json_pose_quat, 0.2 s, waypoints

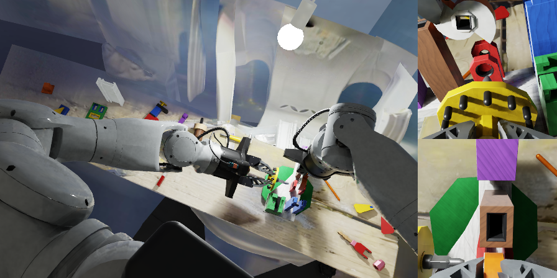R 373 -43 158, 0 2 -100, 31 -95 -1, 12. L 330 27 102, 38 -79 -48, -92 -29 -26, 13. Camera 78 26 972, 27 19 -94, 59 -81 0
{"right": {"position": [0.373, -0.043, 0.158], "rotation": [0.008, -0.988, -0.155, -0.002], "gripper": 0.012}, "left": {"position": [0.330, 0.027, 0.102], "rotation": [0.205, 0.651, -0.561, 0.469], "gripper": 0.013}}

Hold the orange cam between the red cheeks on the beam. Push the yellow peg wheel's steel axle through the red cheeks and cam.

{"right": {"position": [0.369, -0.045, 0.154], "rotation": [0.001, -0.988, -0.155, 0.006], "gripper": 0.000}, "left": {"position": [0.330, 0.027, 0.103], "gripper": 0.000}}
